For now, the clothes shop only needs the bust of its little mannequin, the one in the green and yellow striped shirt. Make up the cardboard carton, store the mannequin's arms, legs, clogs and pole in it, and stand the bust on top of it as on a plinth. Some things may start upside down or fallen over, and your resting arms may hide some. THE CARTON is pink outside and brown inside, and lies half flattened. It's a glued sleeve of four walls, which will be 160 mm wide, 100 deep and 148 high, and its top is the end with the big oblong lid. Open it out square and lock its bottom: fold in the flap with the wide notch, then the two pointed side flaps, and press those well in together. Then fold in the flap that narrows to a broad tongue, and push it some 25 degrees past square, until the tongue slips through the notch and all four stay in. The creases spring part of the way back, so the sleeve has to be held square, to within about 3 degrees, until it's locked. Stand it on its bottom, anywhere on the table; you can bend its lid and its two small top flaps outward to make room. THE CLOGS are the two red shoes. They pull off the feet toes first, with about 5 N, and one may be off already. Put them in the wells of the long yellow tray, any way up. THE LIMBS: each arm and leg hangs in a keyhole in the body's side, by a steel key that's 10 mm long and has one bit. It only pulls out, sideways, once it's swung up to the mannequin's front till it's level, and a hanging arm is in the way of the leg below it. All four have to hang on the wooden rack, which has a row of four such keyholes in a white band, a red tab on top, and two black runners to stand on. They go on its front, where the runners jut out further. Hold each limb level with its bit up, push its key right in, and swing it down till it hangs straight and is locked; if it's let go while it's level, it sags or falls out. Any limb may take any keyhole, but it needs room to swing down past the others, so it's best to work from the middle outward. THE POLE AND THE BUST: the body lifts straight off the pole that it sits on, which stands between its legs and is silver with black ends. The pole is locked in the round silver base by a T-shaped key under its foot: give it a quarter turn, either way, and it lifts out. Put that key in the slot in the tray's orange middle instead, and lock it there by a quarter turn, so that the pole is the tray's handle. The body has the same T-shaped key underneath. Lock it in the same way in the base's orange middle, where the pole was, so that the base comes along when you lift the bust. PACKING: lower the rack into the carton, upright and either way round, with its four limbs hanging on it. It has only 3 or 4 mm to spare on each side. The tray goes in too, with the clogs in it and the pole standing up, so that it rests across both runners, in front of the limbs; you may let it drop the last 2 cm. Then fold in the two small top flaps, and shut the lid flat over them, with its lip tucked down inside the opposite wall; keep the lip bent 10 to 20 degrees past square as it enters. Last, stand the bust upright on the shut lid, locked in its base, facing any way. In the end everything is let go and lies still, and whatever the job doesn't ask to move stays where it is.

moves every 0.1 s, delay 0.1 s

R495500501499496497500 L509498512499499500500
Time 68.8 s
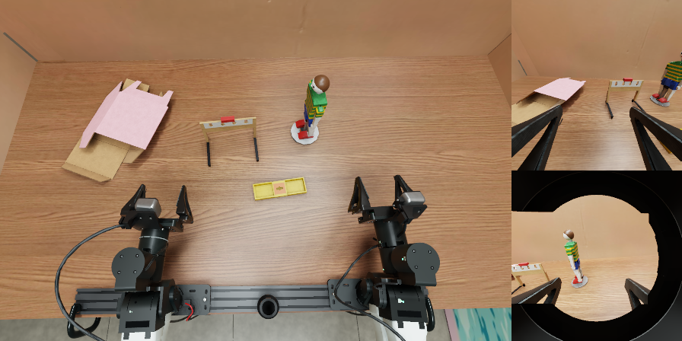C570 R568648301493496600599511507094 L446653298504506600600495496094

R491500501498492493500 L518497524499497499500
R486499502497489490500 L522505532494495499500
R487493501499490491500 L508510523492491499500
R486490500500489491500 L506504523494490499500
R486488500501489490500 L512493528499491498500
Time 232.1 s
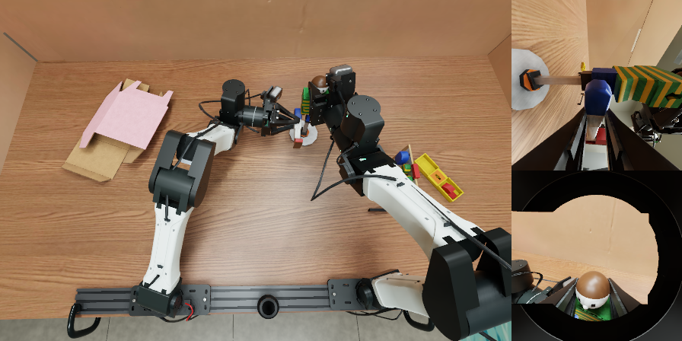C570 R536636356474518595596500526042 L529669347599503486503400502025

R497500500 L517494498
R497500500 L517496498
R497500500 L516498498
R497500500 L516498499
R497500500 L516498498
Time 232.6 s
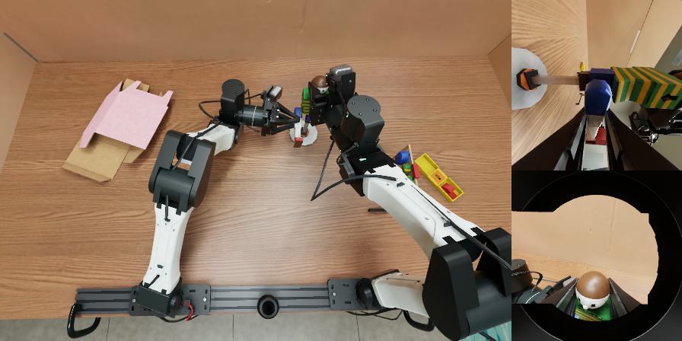C570 R536636356474518595596500526042 L529668348599503486503400504025

R497500500 L515498498
R497500500 L512498497
R495500499 L508497497
R494500499 L507497497
R494500499 L506497497
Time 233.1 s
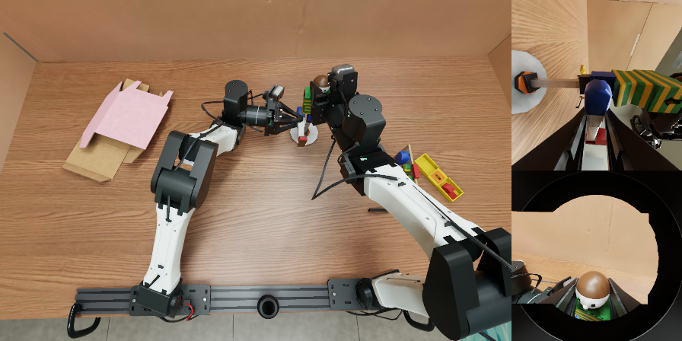C570 R538636356475518595597500525042 L532668348599503489504400504025

R493500499 L505497497
R493500499 L504497497
R494500499 L503497497
R496500499 L503497497
R496500499 L503497497
R496500499 L502497497
R496500499 L502497497
R496500499 L502497497
R496500499 L502498497
R496500499 L495496494
R496500499 L489495492501503500490
R496500499 L489495491501503500490
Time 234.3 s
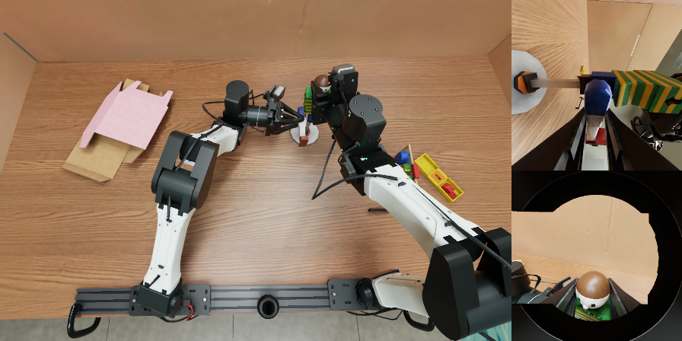C570 R538636356476518595597499525042 L532669348599504489504400504025

R496500499 L487491492502503500490
R496500500 L485488495503502499490
R497500500 L484488497504501498490
R497500500 L483489499504501498490
R497500499 L484493503
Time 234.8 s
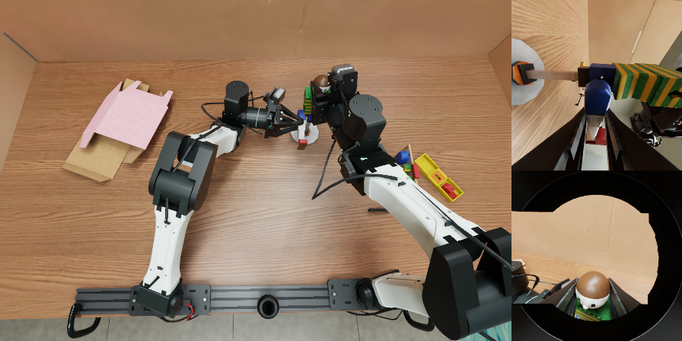C570 R538636356475518595597499526042 L531668345599504487504400504025

R497501499 L486495505502499499490
R497501500 L487497508
R498500500 L489499510
R498500499 L489500510502498500490
R498500499 L489500510
R498501499 L489500510502498499490
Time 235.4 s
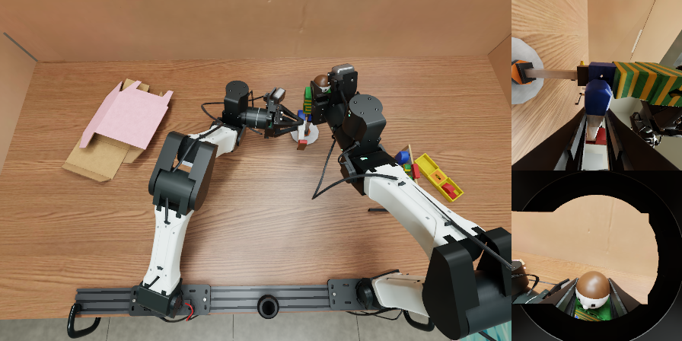C570 R538636357475518595597499525042 L531668345599504486504400505025

R498501499 L489500510503497499490
R498501499 L489500510502497499490
R498500499 L490502509
R498500499 L491502509
L493503507
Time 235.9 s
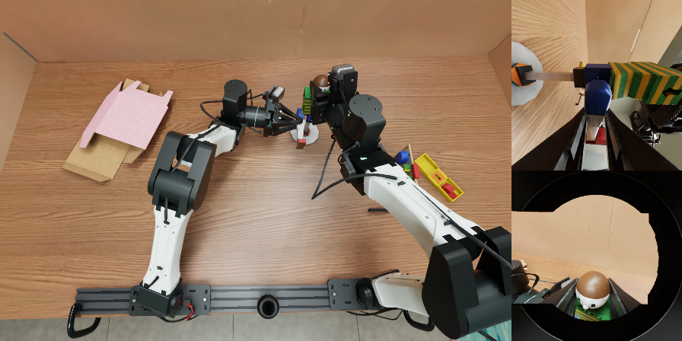C570 R537636357474518595597501526042 L530667346599503486503400502025

L495503506
L496503505
L496503504
L497503504
L498503503
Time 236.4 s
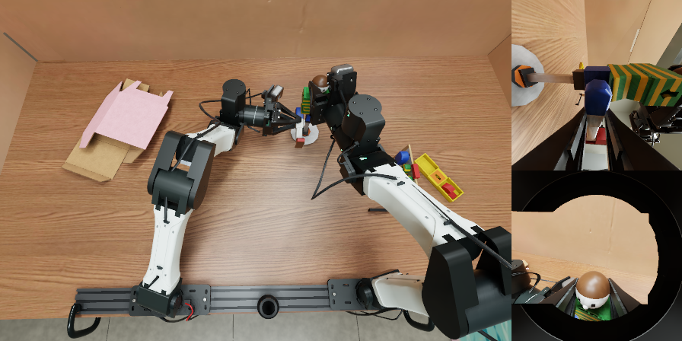C570 R537636356474518595596501527042 L530667347599503486503400502025

L499503502
L500503501
L500502500
R502500500
R502500500
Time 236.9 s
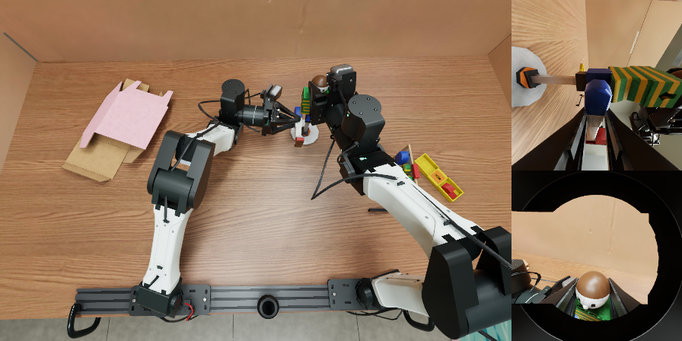C570 R537636356473518595596500527042 L529667347599503488503400502025

R502500500
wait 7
R502500500500501499529 L498497498
R502500500500501499529 L496494498
R501497501502501500516 L492493498501500500490
R501496501 L490492498
